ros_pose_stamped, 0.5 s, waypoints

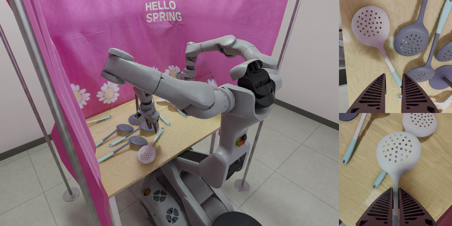R 566 -272 84, -7 12 -99, 60 -79 -14, 14. L 431 135 101, 14 -24 -96, 98 18 10, 43. Camera -391 696 897, 63 -53 -57, -64 -77 0
right_pose: {position: {x: 0.5663, y: -0.2724, z: 0.0841}, orientation: {x: -0.945, y: -0.318, z: 0.015, w: 0.069}}
right_gripper: {position: 0.0138}
left_pose: {position: {x: 0.4313, y: 0.1350, z: 0.1014}, orientation: {x: 0.638, y: 0.757, z: -0.047, w: 0.130}}
left_gripper: {position: 0.0428}

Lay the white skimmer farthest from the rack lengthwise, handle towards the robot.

right_pose: {position: {x: 0.5670, y: -0.2825, z: 0.0698}, orientation: {x: -0.989, y: -0.127, z: 0.012, w: 0.079}}
right_gripper: {position: 0.0000}
left_pose: {position: {x: 0.4046, y: 0.1590, z: 0.0840}, orientation: {x: 0.550, y: 0.828, z: -0.025, w: 0.108}}
left_gripper: {position: 0.0444}
